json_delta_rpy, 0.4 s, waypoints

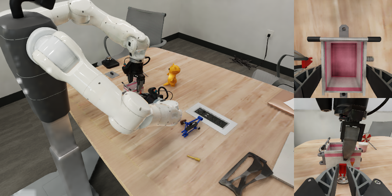R 395 -144 79, 18 97 -18, 98 -19 -3, 13. L 420 -63 85, -14 2 -99, 15 99 0, 70. Camera -241 -856 752, 56 59 -58, 72 -69 0

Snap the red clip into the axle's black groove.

{"right": {"position": {"x": 3.7, "y": 9.5, "z": -10.2}, "rotation": {"roll": 0.7, "pitch": -1.2, "yaw": 0.6}, "grip": 0.00}, "left": {"position": {"x": -0.1, "y": 0.0, "z": 0.0}, "rotation": {"roll": 0.0, "pitch": 0.0, "yaw": 0.1}, "grip": 0.36}}
